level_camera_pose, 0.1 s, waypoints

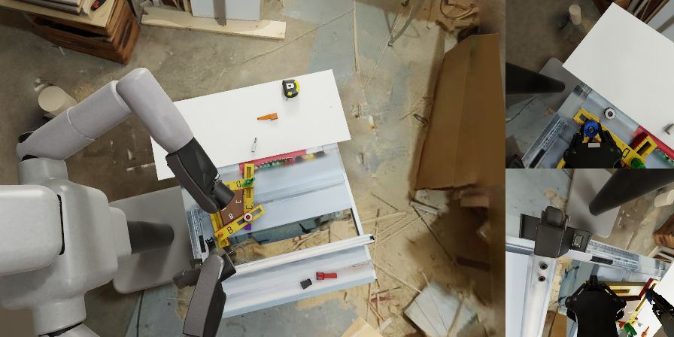R -131 1128 -49, -14 96 22, -48 -26 84, 0. L -154 1099 133, -19 97 14, 63 1 78, 32. Camera 1135, 0 98 19, 100 0 0
R467782238486596522452474584000 L461775283481597514563501578032

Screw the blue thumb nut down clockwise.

R467782238486596523451473583000 L461774283488597522587500549031
